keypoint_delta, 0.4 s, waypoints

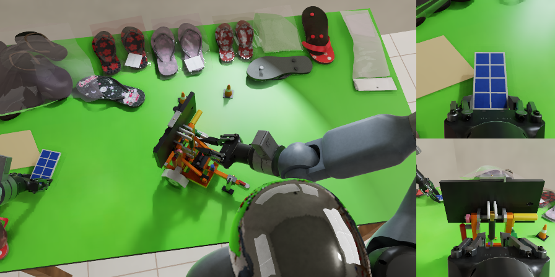R -21 1023 485, -78 48 40, 46 0 89, 25. L -499 1181 447, 11 87 48, 98 0 -22, 60. Camera 1206, 0 90 44, 100 0 0

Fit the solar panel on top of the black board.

R500500500498500496502500504 L501478503462500511542500493
